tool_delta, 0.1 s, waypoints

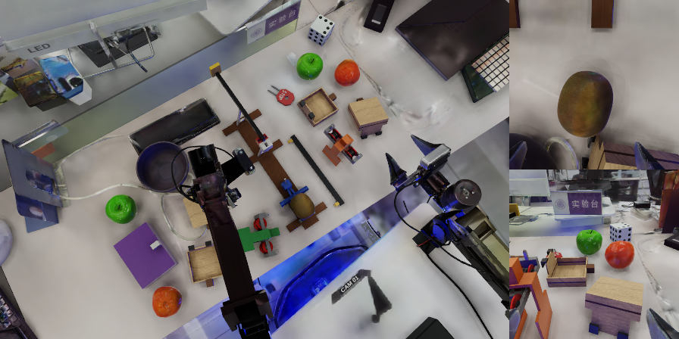R 390 918 278, -57 10 82, 82 4 57, 84. L -90 969 215, -1 95 32, 54 28 -80, 77. Camera 1062, 1 97 23, 100 -1 0

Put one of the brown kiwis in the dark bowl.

R500500500 L501503501498501502499
